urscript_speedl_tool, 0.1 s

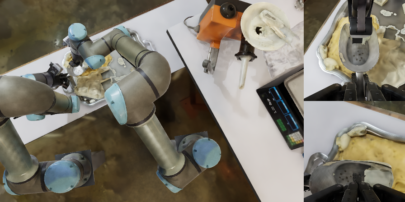R -272 1322 391, -14 98 -15, 65 21 73, 1. L -335 1308 316, 31 89 33, 74 -1 -67, 14. Camera 1414, 8 99 15, 100 -8 0

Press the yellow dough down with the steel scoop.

speedl(in_tool([-0.003, -0.031, -0.181, 0.00, 0.00, 0.00]), a=5) # right
rq_move(255) # right
speedl(in_tool([0.011, -0.001, -0.036, 0.00, 0.00, 0.00]), a=5) # left
rq_move(255) # left
